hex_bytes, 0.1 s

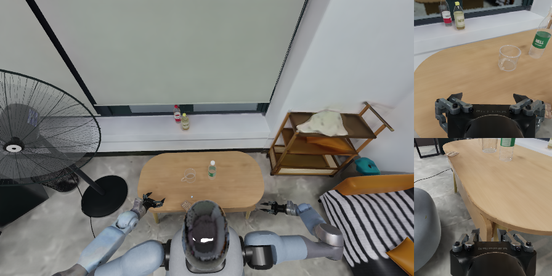R 417 1327 425, -76 59 28, 35 0 94, 37. L -317 1166 448, 29 64 71, 93 0 -38, 102. Camera 1325, 1 77 63, 100 -1 0

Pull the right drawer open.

79C7FA87682080F7ECA8780080080080080080000A
